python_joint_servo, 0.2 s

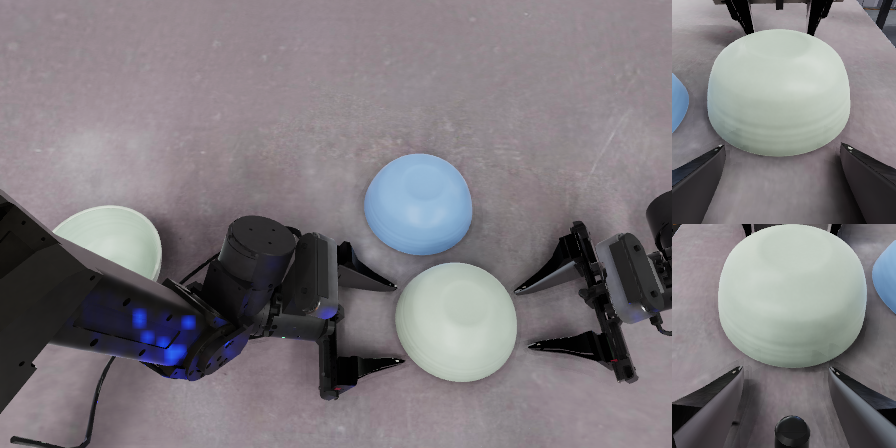R joints -6 117 64 -51 -50 -110, 302 -201 12, -10 78 -62, 99 12 -2, 61. L joints -35 121 46 40 44 27, 288 -44 9, 8 -91 -41, -100 -9 1, 83. Camera 79 4 604, 49 3 -87, 5 -100 0
right.servo_j([-0.101, 2.048, 1.123, -0.899, -0.878, -1.924])
right.gripper.move(0.061)
left.servo_j([-0.613, 2.104, 0.803, 0.701, 0.773, 0.471])
left.gripper.move(0.083)

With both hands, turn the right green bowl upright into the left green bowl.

right.servo_j([-0.054, 2.030, 1.091, -0.814, -0.904, -1.832])
right.gripper.move(0.060)
left.servo_j([-0.647, 2.131, 0.844, 0.706, 0.731, 0.442])
left.gripper.move(0.082)
